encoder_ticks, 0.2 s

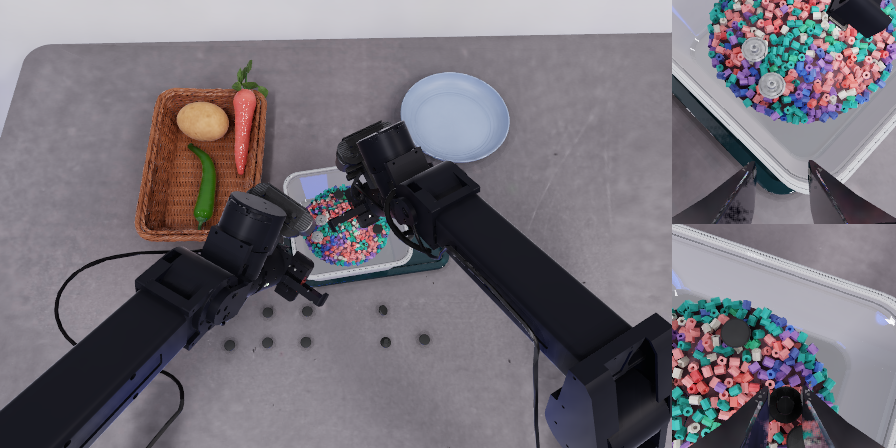R joints 27 124 104 -38 1 -1, 486 -56 92, 45 23 -86, 46 -89 1, 15. L joints -30 102 77 -31 3 6, 381 59 121, 43 -33 -84, -61 -79 0, 24. Camera 143 4 774, 40 -1 -92, -4 -100 0
2353,3464,3233,1614,2056,2040,15,1703,3212,2920,1692,2078,2114,24

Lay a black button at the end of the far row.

2342,3321,3072,1632,2029,2003,0,1719,3304,3058,1646,2095,2134,23
